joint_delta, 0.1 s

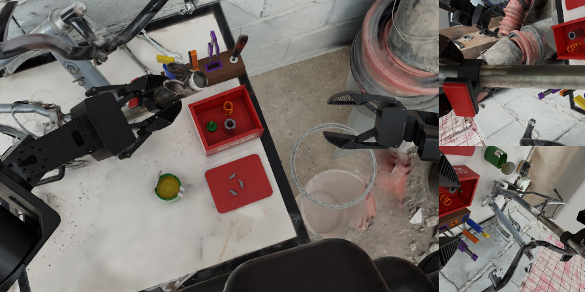R joints 66 -94 -18 -99 -15 -58 -6, 333 -234 210, 45 89 -13, 76 -30 57, 62. L joints 38 110 57 -134 -102 -21 23, 402 51 419, 31 -81 -49, 92 13 36, 28. Camera 160 53 1041, 22 -8 -97, -33 -94 0

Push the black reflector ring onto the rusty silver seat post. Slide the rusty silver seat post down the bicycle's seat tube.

R500500500500500500500501 L502493497499490504504483
